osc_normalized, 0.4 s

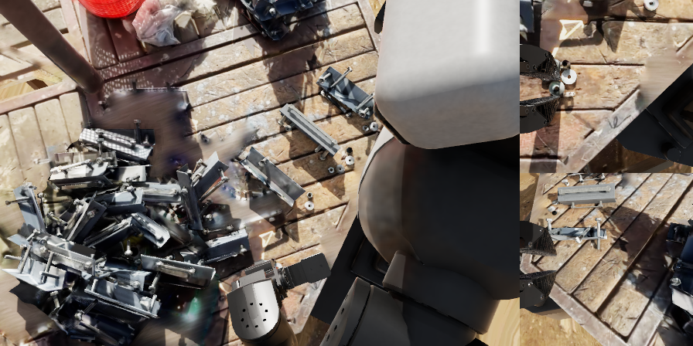R 157 -361 118, 4 50 -87, -18 -85 -50, 18. L 126 236 18, -10 -10 -99, -72 70 0, 20. Camera 171 210 1165, 7 -15 -99, -90 -45 0

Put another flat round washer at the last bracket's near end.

[0.000, 0.000, 0.000, 0.000, 0.000, 0.000, 0.61, 0.013, -0.260, 0.122, -0.038, -0.013, -0.332, 1.00]
